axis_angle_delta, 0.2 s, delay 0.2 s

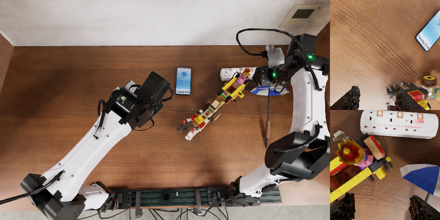R 417 -359 217, 43 4 -90, 9 -100 0, 49. L 287 75 236, 42 -4 -91, 60 -74 31, 36. Camera 14 29 860, 39 -2 -92, -2 -100 1

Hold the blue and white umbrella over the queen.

right position: -5.1 -4.1 -3.3; rotation: -0.27 0.81 -0.53 9.0; gripper: 4.7
left position: 0.8 -7.4 0.2; rotation: -0.27 0.57 0.78 1.6; gripper: 3.5
